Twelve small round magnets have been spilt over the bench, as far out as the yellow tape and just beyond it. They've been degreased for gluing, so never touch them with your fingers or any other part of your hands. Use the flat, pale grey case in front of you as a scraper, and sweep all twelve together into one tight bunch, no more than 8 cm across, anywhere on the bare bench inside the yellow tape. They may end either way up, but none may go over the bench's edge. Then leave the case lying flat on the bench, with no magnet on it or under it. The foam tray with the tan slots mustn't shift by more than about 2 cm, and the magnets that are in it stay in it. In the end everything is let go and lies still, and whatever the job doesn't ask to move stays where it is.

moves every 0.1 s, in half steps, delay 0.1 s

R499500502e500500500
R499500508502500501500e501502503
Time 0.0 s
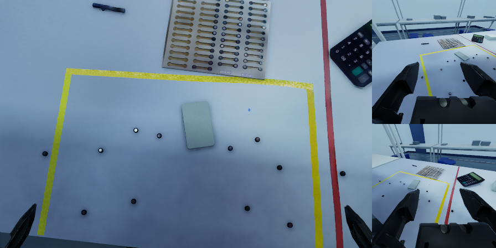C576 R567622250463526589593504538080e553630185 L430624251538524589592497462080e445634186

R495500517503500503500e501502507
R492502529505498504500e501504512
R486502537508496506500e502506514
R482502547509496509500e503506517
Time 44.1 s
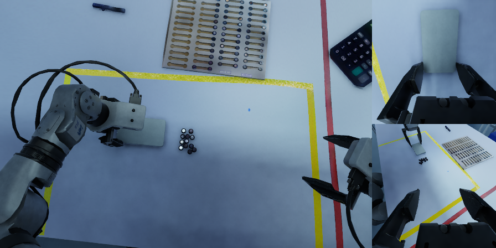C576 R554641267432561540552502585079e580585211 L464671286530595496491499400062e438613244

L504506495
L505506493
L505504493
L504504495
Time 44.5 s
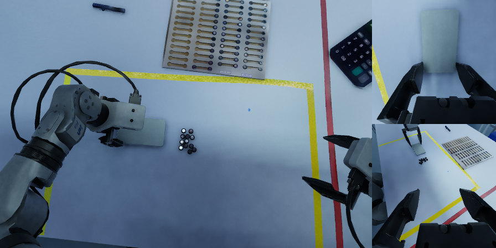C576 R554641267432561540552502585079e580585211 L464671286531595496490499400062e438613244

L503502497
hold
hold
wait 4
L500500500499500502519
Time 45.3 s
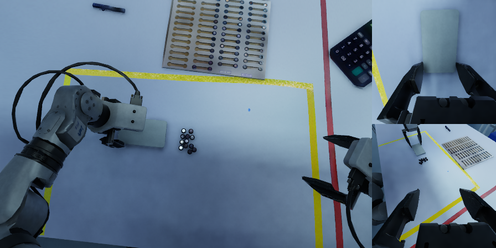C576 R554641267432561540552502585079e580585211 L464671286531595496490499401062e438613244

L500500500499500502519
L498500499499500502516
hold
hold
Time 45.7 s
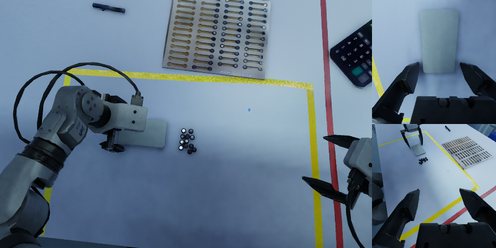C576 R554641267432561540552502585079e580585211 L465671286531595495490498401079e438613244

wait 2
L497484501502498496500
L498468499502496490500
L489442495501490472500
L485424489499484453500
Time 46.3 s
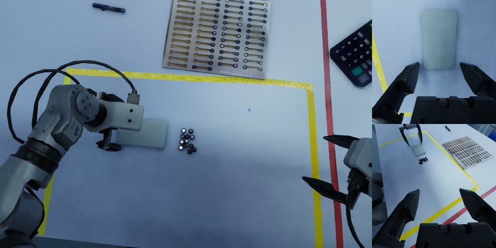C576 R554641267432561540552502585079e580585211 L463668286533594497491500400079e435612243

L471426481499482443500
L468434479502482435500
L473450486504486447500
L482458496505488459500
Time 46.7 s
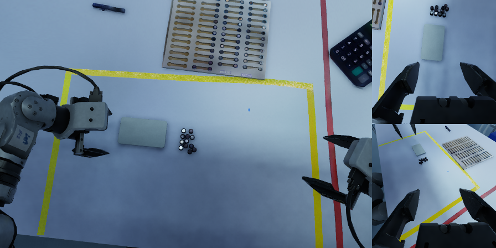C576 R554641267432561540552502585079e580585211 L457658282559581499502498400079e428610236

L495472502505492478500
L495486502503494488500
L497492501
L499496502
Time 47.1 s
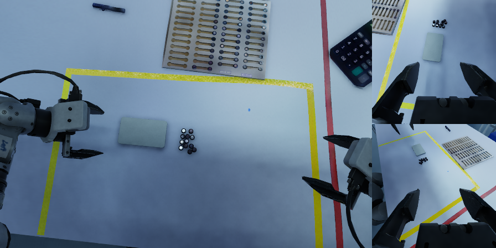C576 R554641267432561540552502585079e580585211 L456654281569573503506499400079e426610234

hold
hold
hold
hold
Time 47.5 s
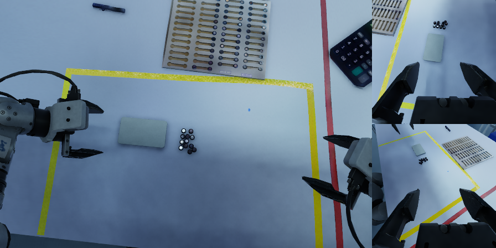C576 R554641267432561540552502585079e580585211 L456654281569572504506499400079e426610234

hold
hold
hold
hold
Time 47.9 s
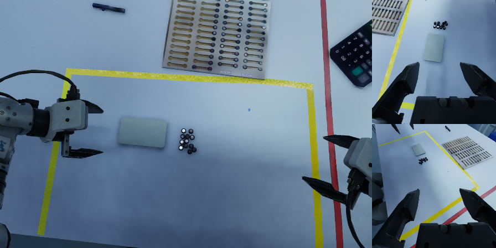C576 R554641267432561540552502585079e580585211 L455654282570571504507499400079e426610233

hold
hold
hold
hold
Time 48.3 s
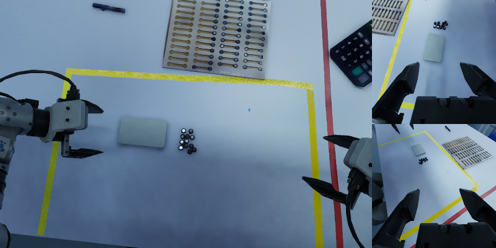C576 R554641267432561540552502585079e580585211 L455654282570571504507499400079e426610233

hold
hold
hold
hold
